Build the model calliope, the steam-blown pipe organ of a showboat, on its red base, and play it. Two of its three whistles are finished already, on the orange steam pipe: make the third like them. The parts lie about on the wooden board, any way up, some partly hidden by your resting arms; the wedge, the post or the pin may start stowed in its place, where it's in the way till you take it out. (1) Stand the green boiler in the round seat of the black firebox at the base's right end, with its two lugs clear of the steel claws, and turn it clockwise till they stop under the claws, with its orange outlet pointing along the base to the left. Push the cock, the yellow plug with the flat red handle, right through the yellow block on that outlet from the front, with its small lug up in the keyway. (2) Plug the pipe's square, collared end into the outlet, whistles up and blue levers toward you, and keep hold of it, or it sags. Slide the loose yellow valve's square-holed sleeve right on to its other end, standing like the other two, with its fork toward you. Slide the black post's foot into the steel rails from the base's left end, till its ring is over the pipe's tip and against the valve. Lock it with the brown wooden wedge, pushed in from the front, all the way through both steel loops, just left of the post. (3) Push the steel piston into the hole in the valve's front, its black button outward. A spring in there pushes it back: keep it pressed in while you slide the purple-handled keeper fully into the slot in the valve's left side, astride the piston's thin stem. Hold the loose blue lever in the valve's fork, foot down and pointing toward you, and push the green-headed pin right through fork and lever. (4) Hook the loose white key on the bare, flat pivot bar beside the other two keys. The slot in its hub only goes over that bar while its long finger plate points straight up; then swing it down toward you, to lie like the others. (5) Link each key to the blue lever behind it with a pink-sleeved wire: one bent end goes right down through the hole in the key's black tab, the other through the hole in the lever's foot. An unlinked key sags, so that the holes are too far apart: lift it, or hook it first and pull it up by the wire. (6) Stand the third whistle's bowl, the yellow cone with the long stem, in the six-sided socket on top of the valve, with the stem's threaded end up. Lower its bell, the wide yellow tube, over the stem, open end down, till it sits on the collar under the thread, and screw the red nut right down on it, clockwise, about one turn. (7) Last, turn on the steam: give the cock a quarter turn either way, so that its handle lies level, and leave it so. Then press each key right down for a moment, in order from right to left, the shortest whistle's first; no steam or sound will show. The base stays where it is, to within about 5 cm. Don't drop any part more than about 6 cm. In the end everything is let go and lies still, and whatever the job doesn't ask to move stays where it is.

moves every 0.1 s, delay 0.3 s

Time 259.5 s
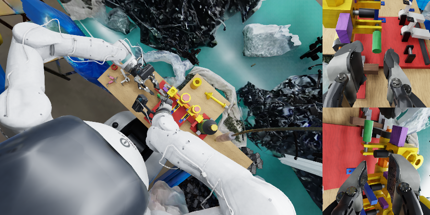C585 R504693274502585552546453575025e548584206 L495706286568524431430496429024e389643317

R510489467490500505500e514498464
R513495466490501506500
R515499465489501506500
R516506467492501508500
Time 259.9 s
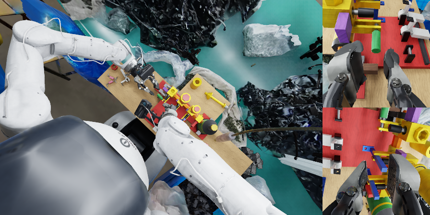C585 R507686263495592538548469582025e552579193 L495706285568524431430496429024e390642318

R517513469495501510500
R516517468496501511500
R512518468499503511500
R509520467500505510500
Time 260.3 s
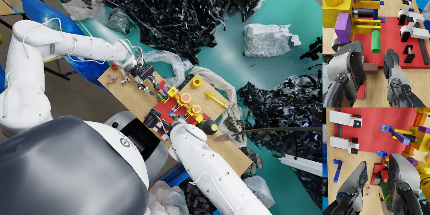C585 R513686251486595527550483585025e557582179 L495706285568524431430496429024e390642318

R507521466500506510500 Le504496503
R506521467501508509500e504535449 Le504495503
R504521468501509508500e499538445
R501519470501509508500
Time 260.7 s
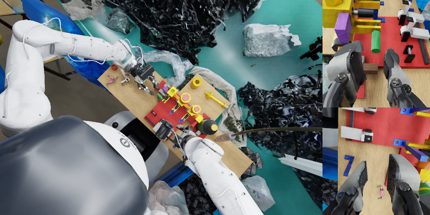C585 R520693239475593528556490582025e562591161 L495706285568523431430496429024e390642318

R499512480501506506500
R499510484500506504500
R500509485500505503500
R498509485500505503500
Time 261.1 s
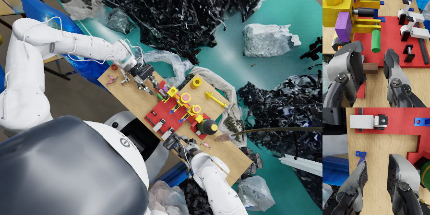C585 R523701228470589533566494575025e562605142 L494706286568524431430496429024e391640319

R498507489501504503500
R497505491501503503500
R498502496
R499501497500502501500
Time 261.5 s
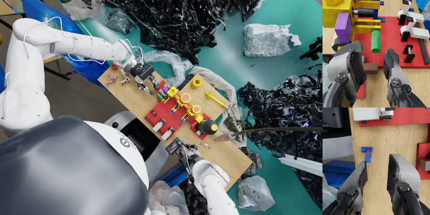C585 R524705223470588536571496570025e557613131 L495706286568524431430496429024e391640319

R498502495 Le504496503
R498503493499501501500 Le504495503
R498503493500502501500
R498503493
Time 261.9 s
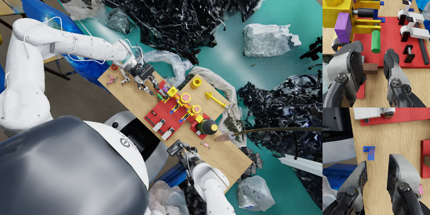C585 R525706221470587538574497567025e555615127 L495706285568523431430496429024e391640319

R498503493499501501500
R497501496
R497500498
R496500498
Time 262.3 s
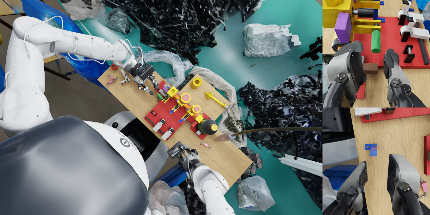C585 R525708219470587539576497565025e555610128 L495706285568524431430496429024e392639319

R496500499
R496500499
R496500499
R497500499
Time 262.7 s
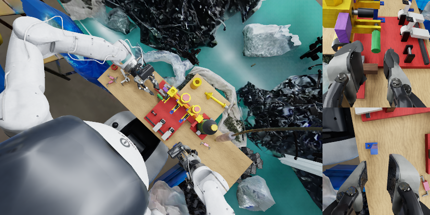C585 R525708218470587539577497564025e555609129 L495706285568524431430496429024e392639319

R497499499
R498499499
R498499499
R497500499
R497500499
R497500499
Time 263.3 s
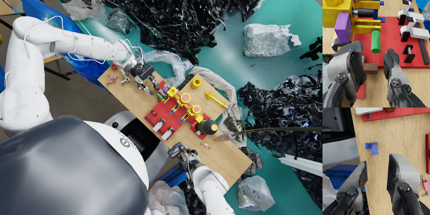C585 R525708218470587539577498564025e555610128 L495706285568524431430496429024e392639319

R497500499
R495505501500499501500 L504503495504499499500
R494510502501498501500 L507506491506499498500
R495509502 L505504490505500498500
R496508502 L504503492
R496507502 L504502494
R496506503 L505502495
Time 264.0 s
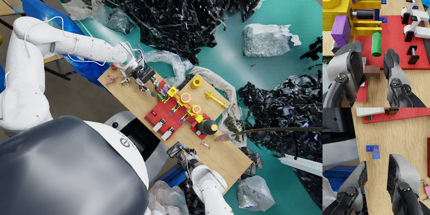C585 R524710219469587539575497566025e555615127 L497707284570526433431501428024e392639319

R498503502 L503501497
R498503502 L503501498
R498504501 L503502497
R497505502 L504502496
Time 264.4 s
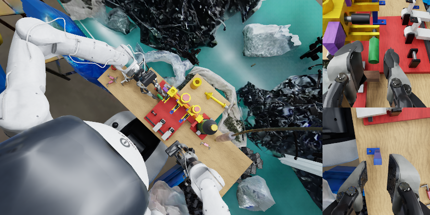C585 R523713220469587539575497566025e553624124 L498708281569527433430502428024e393640319

R497505503 L504502496
R498503502 L503501498
hold
hold
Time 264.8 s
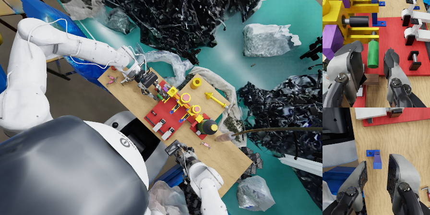C585 R522714220469587539575497566025e550631122 L499708280569527433430502428024e394641319

hold
R499500499500500500474 L500500501500499500475
R499500500500500500474 L500500500500499500475
R499500500500500500486 L499500500500500500487
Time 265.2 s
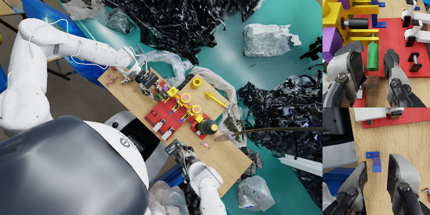C585 R522715221469587539576497565025e549634122 L500709279569527433430502428024e395641319

R499499500500500500491 L500500500500500500487
R499499500500500500491 L500500500500500500487
R498499500500499500491
hold
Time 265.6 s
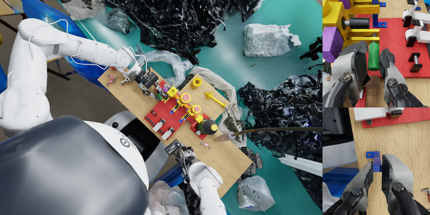C585 R522715221469587539576497565010e549634122 L500709279570527434431502428013e394641319

hold
hold
hold
hold
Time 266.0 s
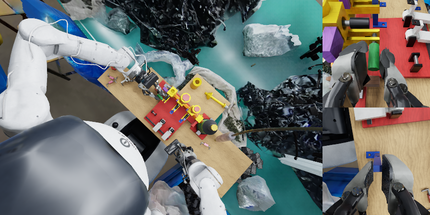C585 R522715221469587539575497566010e549633122 L500709279570527434431502428013e394641319

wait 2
R500493500 L498500502
R500486500 L497500503
R501483500 L495500504
R501483499 L495500504
R501484500498499501491 L495500504
R502485502497497503491 L496501504
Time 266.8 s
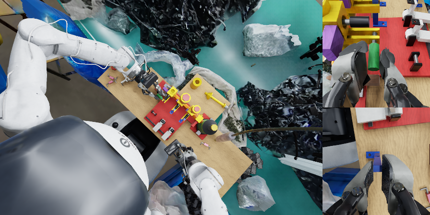C585 R522711221469586540576497565010e551628123 L499709280570526434431503428013e394641319

R502477510496496506491 L495501504
R503470515495496508491 L495501504
R499471518494495506491 L495501504
R496473521495496506491 L496500503
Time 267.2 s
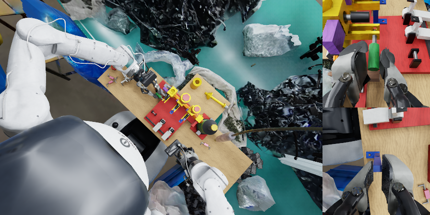C585 R521704221464586536574503568010e555618128 L498708281570526434431503428013e393641319

R494476520496497506491 L497500503
R490481523498499503491 L497501503
R485485527 L496501503
R483486527499500500491 L496501503
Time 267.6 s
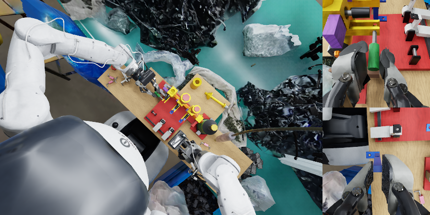C585 R519692228452584527569516571010e561602143 L497708283570526434431503428013e392640319

R483489528500501498491 L497501502
R482492530502501496491e501488534 L498501501
R480493528502500496491
R480499528503499496491
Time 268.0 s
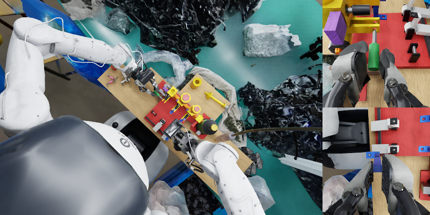C585 R513686239451583526569519570010e563593157 L496708284570526434431503428013e392640319

R482504531505499495491
R484506530505499495491
R486512529506499493491
R490517527507499492491
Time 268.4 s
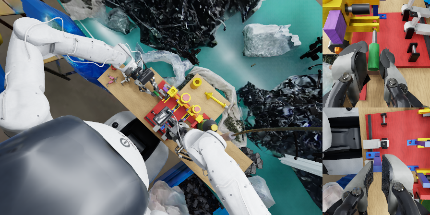C585 R506684251457585530571511570010e562589171 L495709284570526434431503428013e392640319

R490518522506498494491
R493512515504499496491
R495510513504499496491
R497509513504499495491
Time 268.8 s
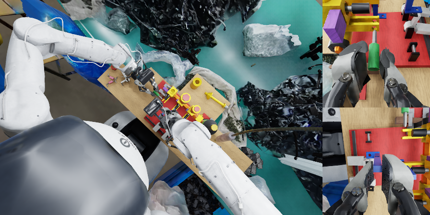C585 R502689262465586537571498571010e561589185 L495709284570527434431502428013e392640319

R497509512503500496491
R497506510503500497491
R498505508502500497491
R498503506
